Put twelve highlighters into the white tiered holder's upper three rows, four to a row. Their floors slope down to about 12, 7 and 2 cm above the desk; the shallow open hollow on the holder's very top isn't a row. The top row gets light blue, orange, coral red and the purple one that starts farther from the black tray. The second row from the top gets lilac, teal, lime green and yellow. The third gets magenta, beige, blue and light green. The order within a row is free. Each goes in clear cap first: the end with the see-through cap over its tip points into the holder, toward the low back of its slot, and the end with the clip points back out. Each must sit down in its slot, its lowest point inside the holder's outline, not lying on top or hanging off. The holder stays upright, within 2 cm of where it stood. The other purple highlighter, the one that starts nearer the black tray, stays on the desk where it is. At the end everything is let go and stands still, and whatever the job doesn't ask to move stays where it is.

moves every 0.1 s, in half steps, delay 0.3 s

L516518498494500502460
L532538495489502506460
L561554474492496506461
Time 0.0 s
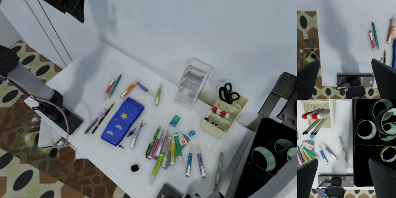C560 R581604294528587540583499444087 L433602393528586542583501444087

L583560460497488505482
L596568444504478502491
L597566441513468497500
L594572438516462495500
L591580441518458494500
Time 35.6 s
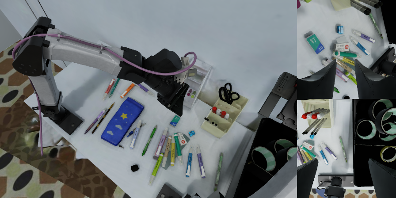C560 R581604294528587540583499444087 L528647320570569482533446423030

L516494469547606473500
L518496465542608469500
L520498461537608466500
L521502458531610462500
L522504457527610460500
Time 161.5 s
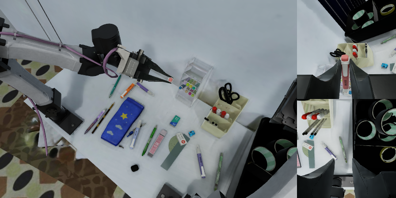C560 R581604295528587540583498444030 L518608327586494449462560430012

L518504496513518487490
L503488500507512489490
L495480497505508491490
L492478493505506493490
L492478493505506493490
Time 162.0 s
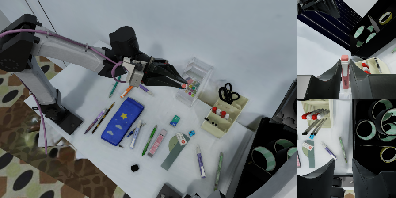C560 R581604295528587540583498444030 L526607322572489432464578449012

L492478493505506493490
L492480493503506495490
L492484496502504496490
L493486498
L494488499
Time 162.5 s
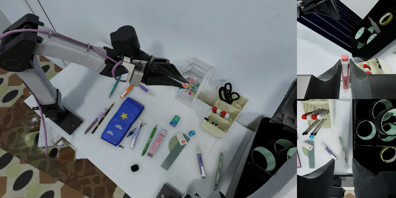C560 R581604295528587540583498444030 L526607322571489430464579450012

L494488499
L496488501
L497488500
L497492500
hold
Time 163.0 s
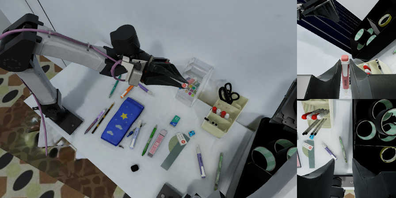C560 R581604295528587540583498444030 L526606321570489429464580452012

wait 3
L510510510500498503490
L519518518500496503490
L532530531498494504490
L543550538498492507490
L548566541497492510490
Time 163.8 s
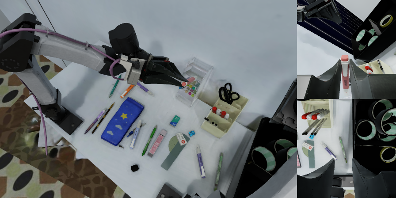C560 R581604295528587540583498444030 L525604322570488429465580452012

L547568540496492511490
L545566541498496507490
L541566539498498507490
L531558529498500507490
L523554523498504507490
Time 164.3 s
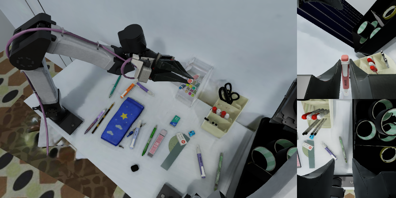C560 R581604295528587540583498444030 L532610328573489432465579450012

L519546518498506501490
L519550518498508501490
L518552516497506505490
L516548513495506507490
L512538508497504505490
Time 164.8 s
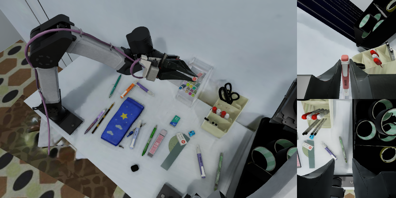C560 R581604295528587540583498444030 L537616334572488432467580451012

L509540508497504505490
L509542508497504505490
L510546510497504505490
L510548510497504505490
L508542507497504505490
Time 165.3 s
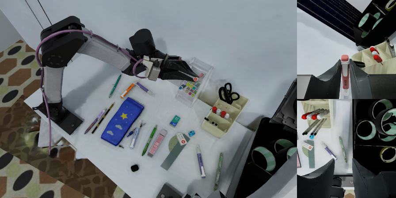C560 R581604295528587540583498444030 L539619336570487430467581452012

L507536505496502508490
L505532503496502508490
L505530503496500508490
L505530503496500508490
L507530505496500508490
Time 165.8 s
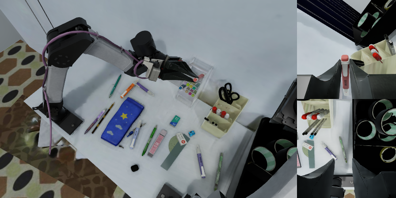C560 R581604295528587540583498444030 L539622337569487428467582453012

L505528503496500508490
L504520502497500505490
L503508500
hold
hold
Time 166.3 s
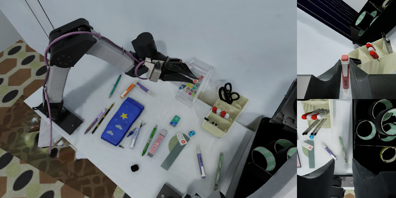C560 R581604295528587540583498444030 L540625338569488429465581452012

hold
L500500500502500499514
L500500500502500499511
L500500500502500499508
hold
hold
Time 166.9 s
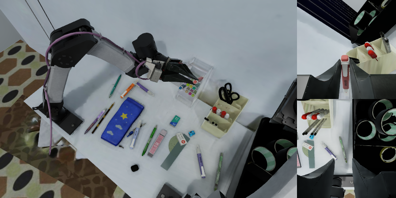C560 R581604295528587540583498444030 L540626338569488429464580452018

hold
L485486478500502497500
L472472458500504497500
L455466449495498504500
L441454445489490509500
L434460465475470517508
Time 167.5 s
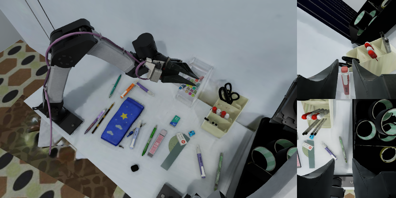C560 R581604295528587540583498444030 L539626338569488428464580452022

L434480491460450527508
L435512521447436537505
L437528542441426539500
L431542557440420537500
L423548564440418534500
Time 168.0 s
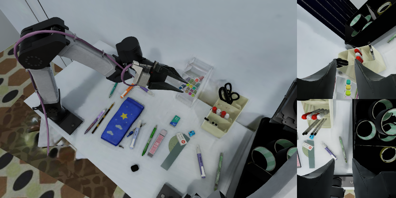C560 R581604295528587540583498444030 L527623330578489439462568438030

L414558568441416532500
L406562572441416529500
L399566572439414526500
L395570573437414524500
L389572573436414520500
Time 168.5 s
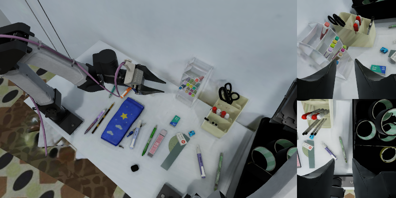C560 R581604295528587540583498444030 L512634338599500484485534407030

L385574571436414515500
L380582564437414511500
L377586557438412508500
L391580546448420505500
L405566537459430499500
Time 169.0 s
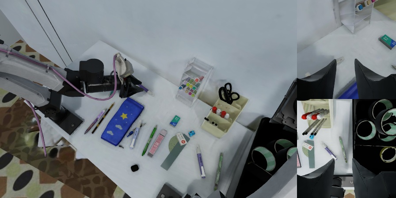C560 R581604295528587540583498444030 L491650350592525531532500405030

L431550526470448498500
L450544517480462498500
L469528509489476499500
L474524505493484501500
L478518505498490501500
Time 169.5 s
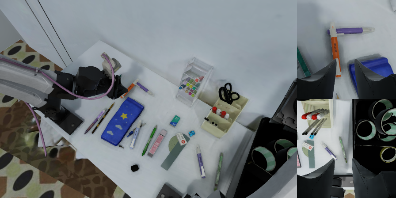C560 R581604295528587540583498444030 L474663357571544555568480429030

L481516502498492501500
L481516502500494503500
L481516502
L486512501
L492506499
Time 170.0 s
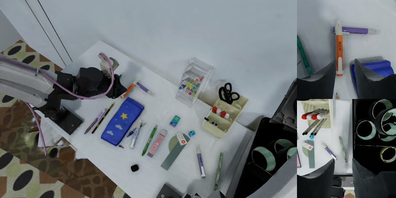C560 R581604295528587540583498444030 L472665358567545559572477435030

hold
hold
hold
hold
hold
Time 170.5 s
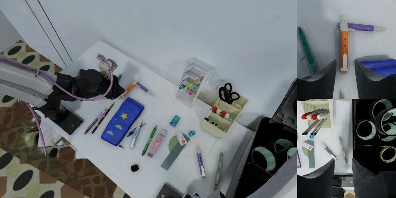C560 R581604295528587540583498444030 L470667359565546560574478437030

L508512501496502508500
L517522505494502515500
L516530500494504518500
L520518497496506511500
L519508495497506505500
L522504495
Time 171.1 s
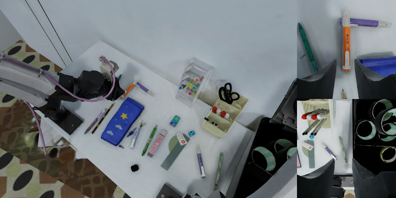C560 R581604295528587540583498444030 L469671358562551559575482437030

L525500496497504500500
L522498498
L520498497497504500500
L522500495
L519504495498504501500
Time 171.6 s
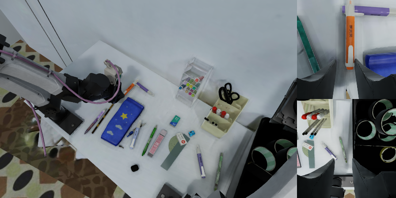C560 R581604295528587540583498444030 L468676358558557558576487436030

L516504495497504502500
L513504494497504502500
L511504494496504501500
L511504494496506501500
L511504494496506501500
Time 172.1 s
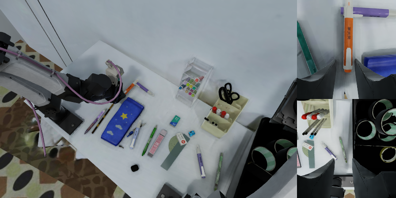C560 R581604295528587540583498444030 L470677358558557558576488437030

L511504494497506502500
L509504493497504502500
L505504493
L502504496
L502502496
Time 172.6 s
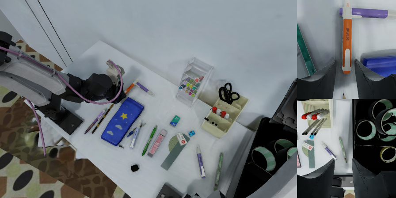C560 R581604295528587540583498444030 L471677358558557558576488436030

L502502496
L499502496
hold
hold
hold
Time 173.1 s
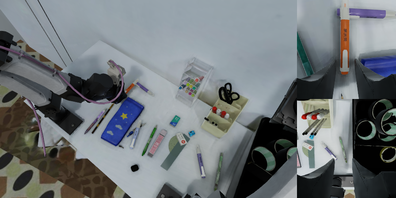C560 R581604295528587540583498444030 L471677358558558557576487436030

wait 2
L499502498500502500470
L499502498500502500470
L498502501500500500488
L498500501500500500488
L498500501500500500488
L491490502502498493490
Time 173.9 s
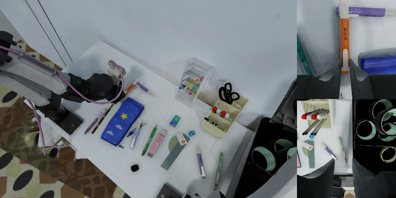C560 R581604295528587540583498444030 L471677357558558556575487435013

L484478502502498486490
L508422507501496463490
L541364511502492442490
L575350492478488443490
L590362472451486454490
L604356454431486458490
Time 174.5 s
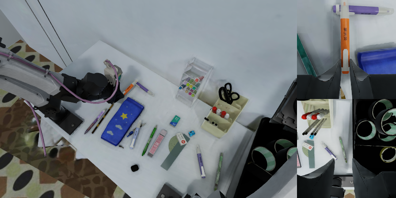C560 R581604295528587540583498444030 L471672355566553553571479433013

L605348442421484455490
L601346438418482458490
L597346436417482459490
L597344436418482461490
L596344437419484462490
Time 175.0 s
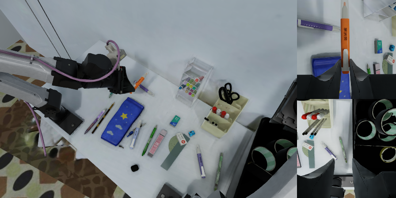C560 R581604295528587540583498444030 L486650347573556539568446451013

L594342436419484465490
L590340436418484468490
L583342437415482470490
L577346439412482475490
L573402470431484483490
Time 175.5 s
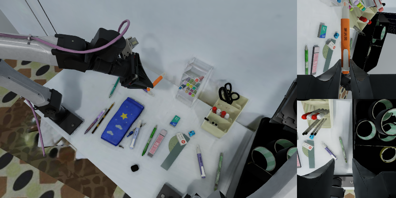C560 R581604295528587540583498444030 L503625334580558515560420492013

L571452500450486488490
L555488518472490494490
L543490525487490493490
L529468523496492488490
L518458519500492487490
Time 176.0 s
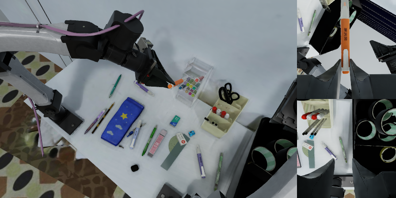C560 R581604295528587540583498444030 L518610324583555496554422531013

L515458519501492489490
L515458519501492489490
L513460520501492489490
L513464520501490489490
L511472517503492490490
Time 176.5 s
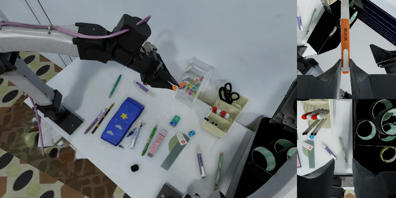C560 R581604295528587540583498444030 L520612325583556493554424535013

L507482512503494495490
L503490510503494498490
L502496509
L501500504
hold
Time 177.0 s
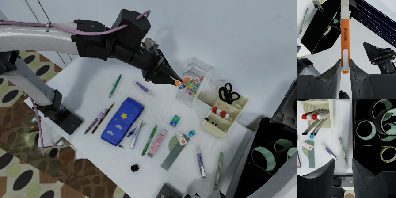C560 R581604295528587540583498444030 L522608326585552495550421536013

hold
hold
hold
hold
L505510506500500503490
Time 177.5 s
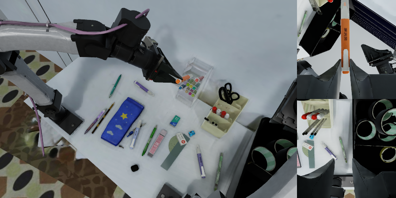C560 R581604295528587540583498444030 L522608328586552497549421537013

L511522514500498503490
L516530523501494504490
L518538529501492507490
L519540531501492507490
L522540531502494506490
L521536529502496503490
L520538528504496505490
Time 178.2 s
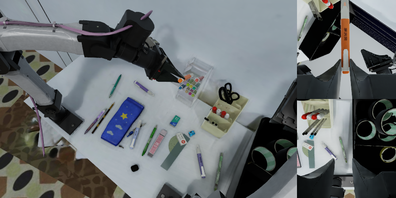C560 R581604295528587540583498444030 L525611331585553500549422538013

L519540524
L519544524
L521546524501504504490
L521550524501508504490
L514540512501508504490
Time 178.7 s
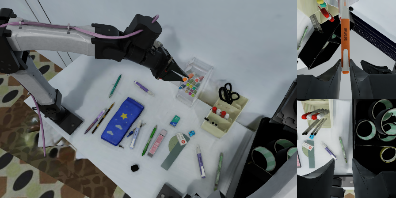C560 R581604295528587540583498444030 L530617336584554503549422540013

L514530504501512502490
L514522502500512497490
L515524506500512497490
L510526503500510500490
L507524499498510501490
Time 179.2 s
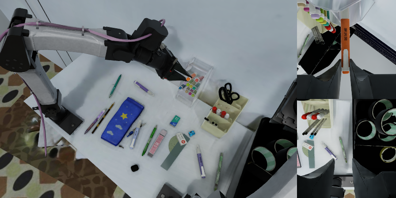C560 R581604295528587540583498444030 L534623341584555504549423540013

L507522499500510500490
L507522502500510500490
L507522502500508500490
L502514496500508500490
L498506491502508499490
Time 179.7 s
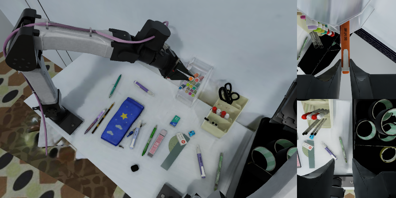C560 R581604295528587540583498444030 L537626343585553502548422540013

L497506492501508502490
L497506492501508502490
L497506492501508502490
L497506492501506502490
L497506492501506502490
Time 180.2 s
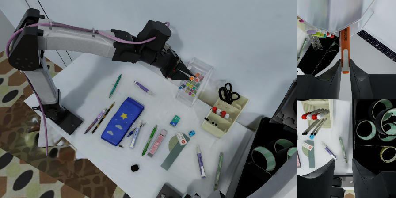C560 R581604295528587540583498444030 L537627344585552501548421539013

L497506492501506502490
L498506494
L496506495
L498506497
L499506498
L498506501
L498506501
L498506501
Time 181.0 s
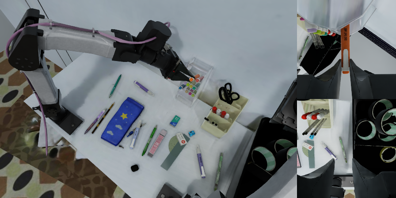C560 R581604295528587540583498444030 L537627343585552499549421537013

L498504501
L498506501
L498504501
hold
L500504500
L500504500
L500504500500500500514
L500504500500500500510
L500504500500500500508
L500504500
L500504500
L500504500
L489496480500502500500
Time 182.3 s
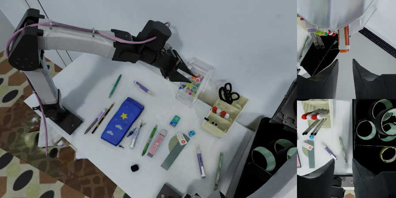C560 R581604295528587540583498444030 L537627343585553499549421537023

L479488461500504500500
L462484459508508501500
L449470459514510499500
L439470487541520493507
L435482511561528490507
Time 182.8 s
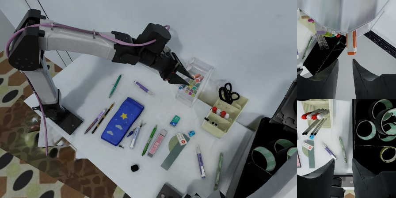C560 R581604295528587540583498444030 L536630341583555497552423537023

L436502520577540490505
L440510527584548490500
L444514529588556489500
L444514526588562489500
L444518526585568489500
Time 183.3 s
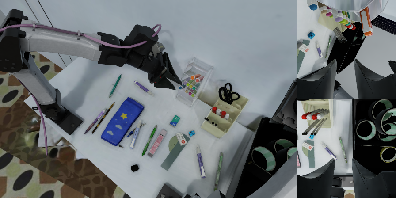C560 R581604295528587540583498444030 L524632340583556498556417507030

L443522528583572488500
L441526532580578488500
L441530532577582488500
L442532533577584488500
L440542534576586486500
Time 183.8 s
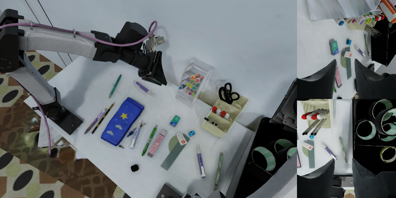C560 R581604295528587540583498444030 L513641349583556494546427449030

L442548536574586484500
L443554537574586484500
L447552537576586483500
L453548537578586479500
L456544535578586476500
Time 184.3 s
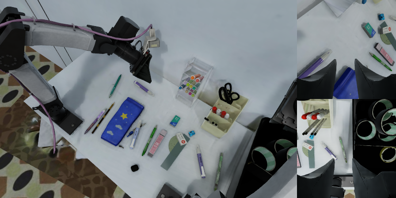C560 R581604295528587540583498444030 L501651359578559480510457410030

L458544534578586476500
L465538527571580477500
L473534524565572479500
L486524514548556483500
L492520506533542490500
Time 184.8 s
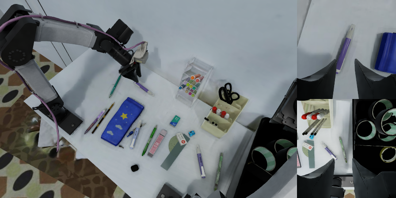C560 R581604295528587540583498444030 L489662367570565471462500408030

L498510501518528494500
L499502498509516495500
L502494499503508495500
L503492498502504496500
L502492496
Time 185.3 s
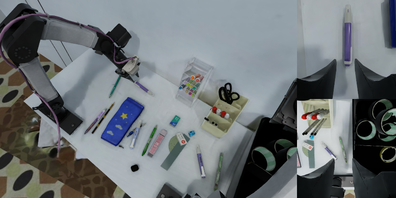C560 R581604295528587540583498444030 L486668370565569467438523425030

L502492496
L503492495
L502492496
L502492496
L503492498
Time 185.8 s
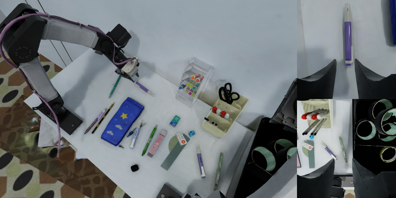C560 R581604295528587540583498444030 L486668371565569467436525427030

L502494499
L503494500
L503494500
L503494500
L503494500
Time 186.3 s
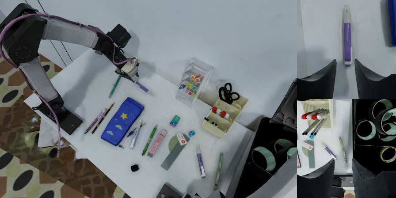C560 R581604295528587540583498444030 L486668370565568467436525427030

L501494502
L501496502
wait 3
L510508510498500501500
L519516518497500502500
L517530515494500505500
L507544505490500510500
L499546498490500510500
L500536500492500509500
